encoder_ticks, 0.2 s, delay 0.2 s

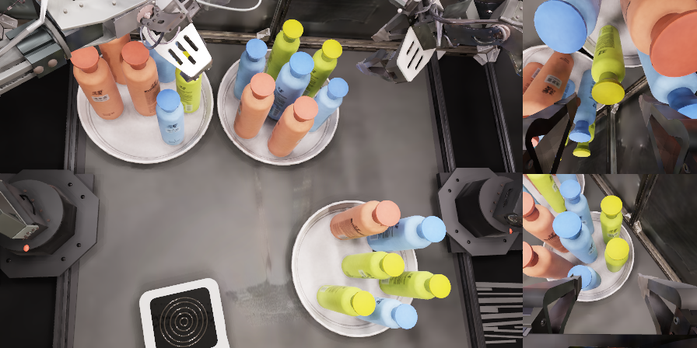R joints -35 -8 10 0 54 0, 254 -122 258, 31 46 -83, 83 -56 0, 65. L joints 39 -11 18 4 61 -2, 255 200 213, 22 -26 -94, 78 63 0, 64. Camera -109 192 846, 23 -18 -96, -5 -98 17
1653,1961,2159,2044,2668,2047,65,2494,1917,2258,2088,2739,2023,64

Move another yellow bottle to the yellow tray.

1653,1961,2159,2044,2668,2047,66,2496,1950,2294,2091,2669,2020,62
